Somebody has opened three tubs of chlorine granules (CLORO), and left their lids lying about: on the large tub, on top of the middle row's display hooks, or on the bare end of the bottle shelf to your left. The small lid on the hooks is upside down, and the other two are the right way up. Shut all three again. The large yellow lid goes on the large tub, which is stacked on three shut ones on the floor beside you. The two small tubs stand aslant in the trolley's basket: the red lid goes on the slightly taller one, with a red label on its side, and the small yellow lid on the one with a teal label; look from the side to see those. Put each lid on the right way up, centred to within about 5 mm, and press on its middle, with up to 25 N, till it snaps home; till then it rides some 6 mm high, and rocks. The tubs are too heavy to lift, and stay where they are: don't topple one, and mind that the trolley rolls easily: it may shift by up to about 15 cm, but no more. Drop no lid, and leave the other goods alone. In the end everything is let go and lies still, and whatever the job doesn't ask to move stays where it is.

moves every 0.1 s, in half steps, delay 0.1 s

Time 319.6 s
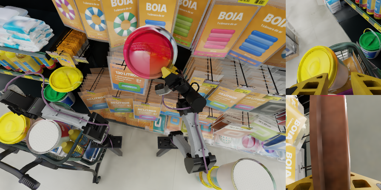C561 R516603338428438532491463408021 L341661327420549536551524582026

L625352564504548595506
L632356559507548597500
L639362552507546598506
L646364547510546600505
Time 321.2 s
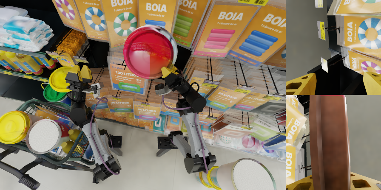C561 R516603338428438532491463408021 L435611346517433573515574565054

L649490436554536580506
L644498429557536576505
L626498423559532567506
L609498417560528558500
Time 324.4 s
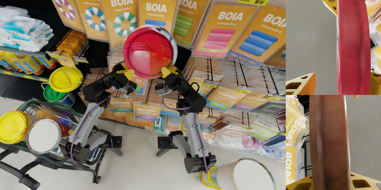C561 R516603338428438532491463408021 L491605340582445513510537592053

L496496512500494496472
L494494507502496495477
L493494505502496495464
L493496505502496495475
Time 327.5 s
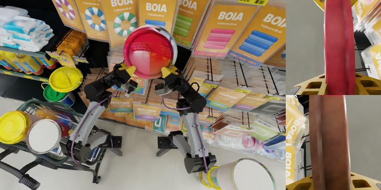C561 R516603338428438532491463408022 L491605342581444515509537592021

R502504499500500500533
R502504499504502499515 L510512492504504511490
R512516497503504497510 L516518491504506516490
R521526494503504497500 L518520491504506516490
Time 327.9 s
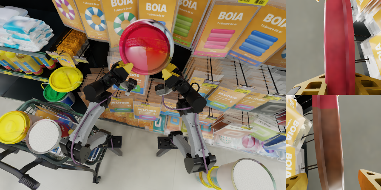C561 R517603338428437531494461408056 L489602343576438519508539592021

R540546486502504495506 L500518494500500511490
R550558474503500492505 L480516497494494502490
R539552469505496491505 L428514503484476483490
R521538461509492490500 L390516510472462464490
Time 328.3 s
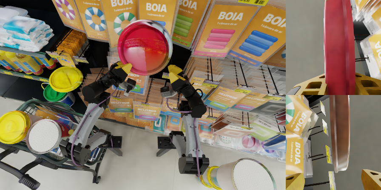C561 R526608338432436536489460409063 L486603343576438522505539592021

R500524468506488489500 L357520519466452447490
R493520483504492490500 L341522523463448435490
R494520500500496489500 L335534534462448427490
R496520510496500491500 L331544542462448422490
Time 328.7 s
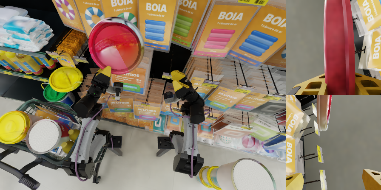C561 R527610331430435529494465407065 L463604341548426546490548587021

R496520517494502491500 L329558547462448421490
R497520520495504493500 L325566542463448420490
R499518520495504493500 L326576529468448420490
R500512517496504495500 L329586519470448421490
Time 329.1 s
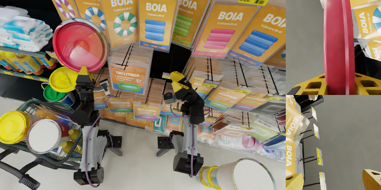C561 R527611331428437528494465407065 L440609344506424564487563576021

R500506511 L335600508472446421490
R500502504 L341608497473446422490
L353618482476444424490
L360624468476442425490
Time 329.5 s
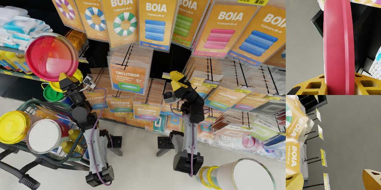C561 R526612333427439531492463407065 L409622343449443564492577563021

L374628454479442427490
R500498496 L384628441482438429490
R500498496 L398622429484436433490
R500498496 L407618425485434437490
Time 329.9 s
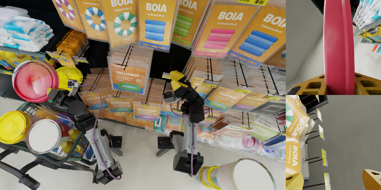C561 R527612333427439531492463408065 L388641334412476542501585552021

R500498496 L415622424484434440490
R500498496 L422626424485432441490
R500498496 L432626422484430444490
L439622419485428448490
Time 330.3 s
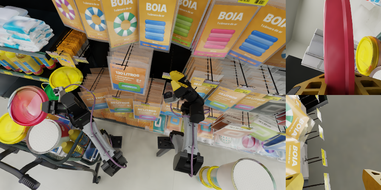C561 R527612333427439531492463408065 L373661320400509503509589544021

L450618414484428450490
L459616409484428455490
L477608432487444468490
L490602459494460479490
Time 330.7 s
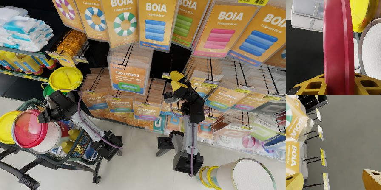C561 R527612333427439531492463407065 L363681305414533461519591536021

L502578488501478493490
L503566503504488499490
L503544507505496502490
L501524508506498504490
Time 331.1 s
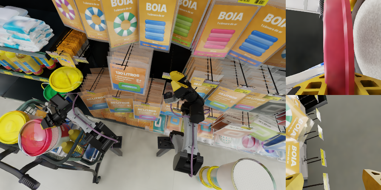C561 R527612333427439531492463407065 L363693301423537448520591535021

L496512510506500504490
L496508510506502504490
L496508510505502502490
L496510512505502502490
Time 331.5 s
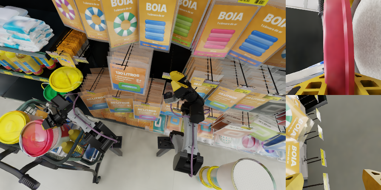C561 R527612333427439531492463407065 L363694301423536447519592536021

L497510510
L499510507
L499506503
L499502503
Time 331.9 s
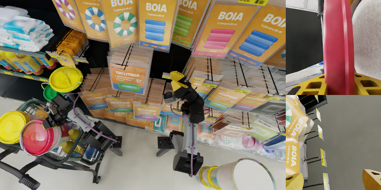C561 R527612333427439531492463407065 L363695302423536448518591537021

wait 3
L500512504
L499524509
L500530511
L501530508
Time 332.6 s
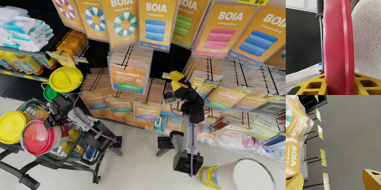C561 R527612333427439531492463407065 L363696303423536448518591537021

L500516504
L501506502
L500502500500500500507
hold
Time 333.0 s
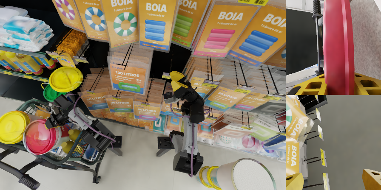C561 R527612333427439531492463407065 L363700304423537449518591538021

L502504499499500498514
L502504499499500498511
L502504499499500498520
L502502499499500498513
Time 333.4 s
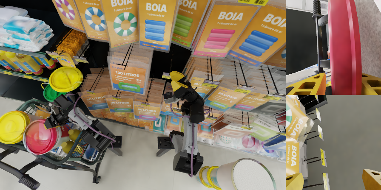C561 R527612333427439531492463407065 L363700304422537449518591538034

L502502499499500498510
hold
L508500503
L516498508
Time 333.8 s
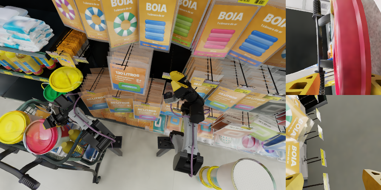C561 R527612333427439531492463407065 L363700304422537449518591538045

L534492521
L548484528
L546476524
L542476509497492503500
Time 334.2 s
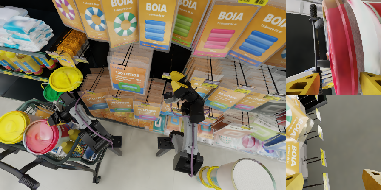C561 R527612333427439531492463407065 L367701309421539452521590537045

L529484491497490503500
L517486484494492502500
L509484485497494503500
L503482490497496503500
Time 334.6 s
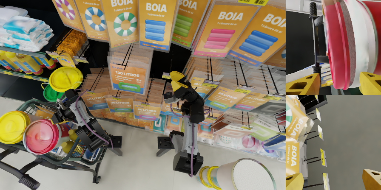C561 R527612333427439531492463407065 L372700311422539450521590538045

L501482493
L500482496
L500484496
L499490496
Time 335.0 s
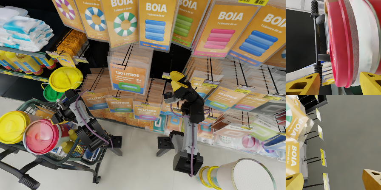C561 R527612333427439531492463407065 L372699310423538449519591538046

L499494498
hold
hold
hold
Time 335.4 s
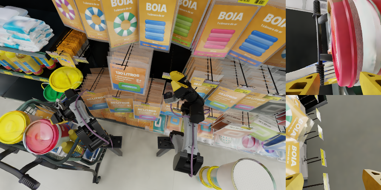C561 R527612333427439531492463407065 L372698310422537449519591537046

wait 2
L500480494500500500493
L498462490500500500493
L490448480507496491482
L479446470514490481486
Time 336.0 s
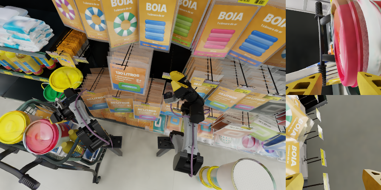C561 R527612333427439531492463407065 L372694310422537449518591538037

L465484467530482462487
L459526473544478448493
L457562483555476439491
L461578490567476436493
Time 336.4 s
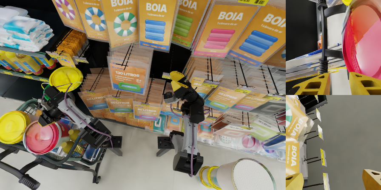C561 R527612333427439531492463407065 L366685303432548445518584552022

L467572492576474443491
L470562495584470451494
L473552496589468458493
L474546500591466463495
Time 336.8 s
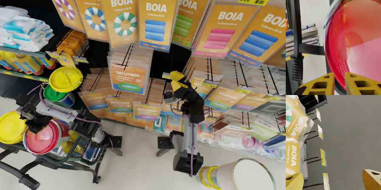C561 R527612333427439531492463407065 L356692296460581457522554582010

L477542503587470469500
L480538510581472476500
L489542522566480482495
L492544529552486485495
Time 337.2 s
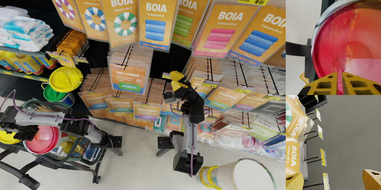C561 R527612333427439531492463407065 L351695290475595481510522597005

L500550537537494490500
L500558537525498492500
L500558532517498495500
L498546527514498498500
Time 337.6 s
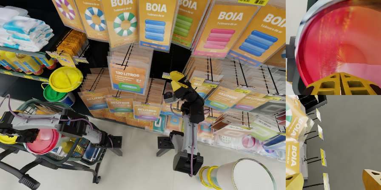C561 R527612333427439531492463407065 L351700292481598495504506600000

L494530524513498501500
L494522524513500501500
L508532529514502492500
L520546533515504483500
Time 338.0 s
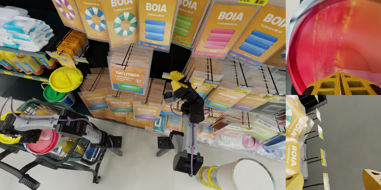C561 R527612333427439531492463407065 L351705293483598497503504600000

L529554536517504478500
L534560536517502474500
L539566538518502469500
L545574542521502466500
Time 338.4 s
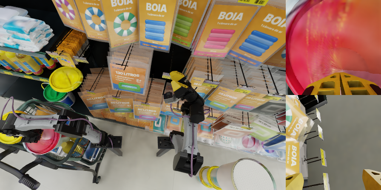C561 R527612333427439531492463407065 L352706294484599498504503600000

L552580544521504461500
L557584546521504457500
L557582544521502457500
L557582544521504457500
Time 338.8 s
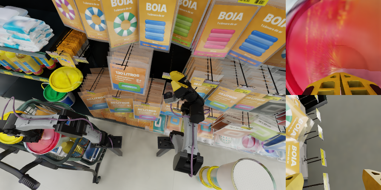C561 R527612333427439531492463407065 L352707294484599498504502600000

L557582544521504457500
L557582544521502457500
L557582544521502457500
L557582544521502457500
L557582544521504457500
L557582544521504457500
L538560534518502469500
L519536525515502483500
L502512514509500496500
L484486504506498509500
L485470500506498509514
L486456497507498506507
L488434507506508510508
L493426514504516511500
L491434553499536524509
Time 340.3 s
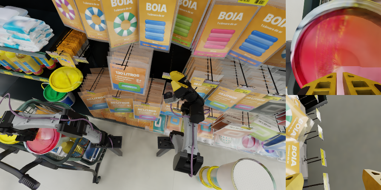C561 R527612333427439531492463407065 L349697294476597498504503600008

L488444589495554536507
L485466624489570548510
L476478639484576556507
L463510644478578558509
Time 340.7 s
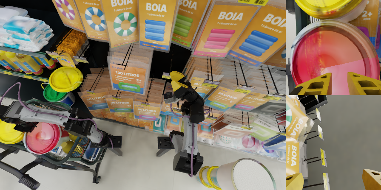C561 R527612333427439531492463407065 L349689304463593501524508597018

L450532649474576558507
L450552654472574559510
L451556656471572561507
L460550658474572569509
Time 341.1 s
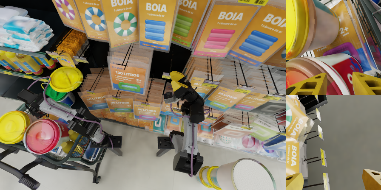C561 R527612333427439531492463407065 L349699330444583509561533572030

L466538662475570572506
L476532661479568575509
L486530659481564575507
L501534646482558574510
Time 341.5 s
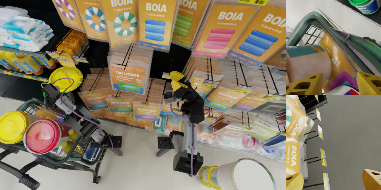C561 R527612333427439531492463407065 L349711353429568521569561538040

L511530640484554573507
L523528633488552572510
L532524627492550570507
L542520625495548569509
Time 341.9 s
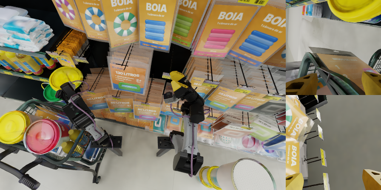C561 R527612333427439531492463407065 L354724373421550535556582508052

L550518624498548570507
L554512612503544566508
L559506597506540562505
L547490567511530549505
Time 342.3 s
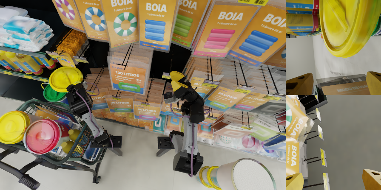C561 R527612333427439531492463407065 L361734389421535550535593490061

L536478546514522540500
L519466527516514528500
L510468515514510518500
L506478509511508511500
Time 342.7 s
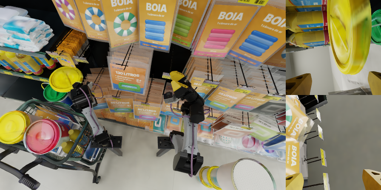C561 R527612333427439531492463407065 L367735398422520559515598487065

L507488508509508507500
L509492507509506505500
L509496507508506503500
L509498505505506502500
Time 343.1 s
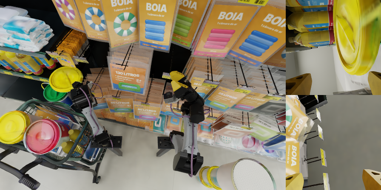C561 R527612333427439531492463407065 L367733398421516560511599489065

L509500505504506500500
L508500503
L507504501
L504508500
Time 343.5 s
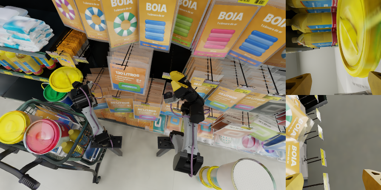C561 R527612333427439531492463407065 L367732399422513561510599492065

L504508499
L501506497
L499504498
hold
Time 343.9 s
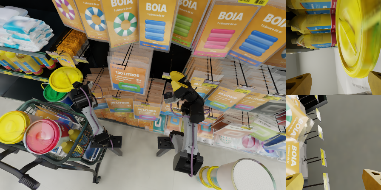C561 R527612333427439531492463407065 L368733399423513562510599491065

hold
L496512501
L493522505
L484548513
L474562521
